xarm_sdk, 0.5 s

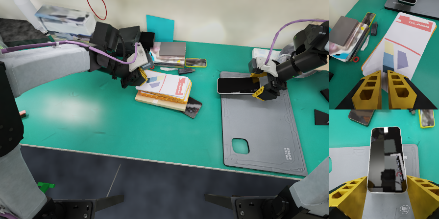R 397 -332 80, 8 48 -88, 99 -15 1, 71. L 438 69 79, 20 -66 -73, -97 -26 -3, 7. Camera 71 -1 568, 43 -1 -90, -1 -100 0
right.set_servo_cartesian([397.3, -332.2, 80.0, 179.2, -28.9, 81.9])
right.set_gripper_position(651)
left.set_servo_cartesian([438.1, 68.5, 78.6, -177.8, -43.4, -76.5])
left.set_gripper_position(68)

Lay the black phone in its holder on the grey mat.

right.set_servo_cartesian([390.8, -350.2, 72.5, 181.9, -40.6, 77.6])
right.set_gripper_position(283)
left.set_servo_cartesian([428.3, 75.3, 61.0, -181.4, -40.0, -73.1])
left.set_gripper_position(62)
